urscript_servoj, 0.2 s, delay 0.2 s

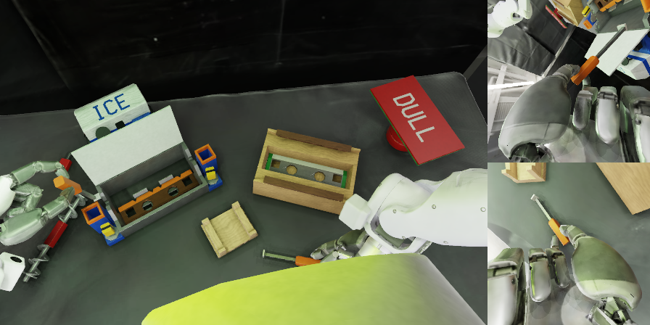R joints 98 -46 -51 100 114 -47 -29, 299 -119 27, 34 68 -65, 93 -36 11, 14, tips -43 -83 196, -42 -103 195, -25 -78 96, -5 -80 91, 14 -87 81. L joints 110 -79 -54 98 -40 -26 32, 459 287 201, 35 -84 -42, 93 35 8, 14, tips -43 83 193, -43 105 193, -26 76 99, -5 79 94, 13 84 83. Camera 167 43 784, 44 -7 -90, -16 -99 0
servoj([1.7167, -0.7997, -0.8936, 1.7395, 1.9865, -0.8205, -0.5060]) # right
rq_move(219) # right
set_thumb([-0.043, -0.083, 0.196]) # right
set_index([-0.042, -0.103, 0.195]) # right
set_middle([-0.025, -0.078, 0.096]) # right
set_ring([-0.005, -0.080, 0.091]) # right
set_little([0.014, -0.087, 0.081]) # right
servoj([1.9199, -1.3805, -0.9480, 1.7032, -0.6957, -0.4540, 0.5626]) # left
rq_move(219) # left
set_thumb([-0.043, 0.083, 0.193]) # left
set_index([-0.043, 0.105, 0.193]) # left
set_middle([-0.026, 0.076, 0.099]) # left
set_ring([-0.005, 0.079, 0.094]) # left
set_little([0.013, 0.084, 0.083]) # left

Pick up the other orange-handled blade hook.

servoj([1.8223, -0.8486, -0.8939, 1.8308, 1.9783, -0.8676, -0.4647]) # right
rq_move(255) # right
rq_move(255) # left
